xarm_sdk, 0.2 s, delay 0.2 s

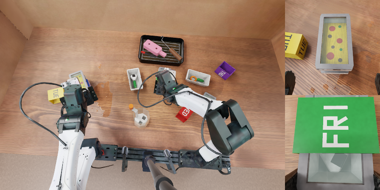R 352 -69 59, 55 3 -83, -6 -100 -7, 70. L 246 331 163, 67 36 -65, 46 -89 -1, 94. Camera -19 39 858, 37 1 -93, 6 -100 1
right.set_servo_cartesian([352.3, -69.0, 58.7, -175.1, -33.1, -5.9])
right.set_gripper_position(631)
left.set_servo_cartesian([246.0, 330.9, 163.0, -179.5, -49.6, 27.3])
left.set_gripper_position(843)

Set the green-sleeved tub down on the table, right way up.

right.set_servo_cartesian([346.9, -79.6, 49.9, -180.0, -34.3, -4.3])
right.set_gripper_position(267)
left.set_gripper_position(850)
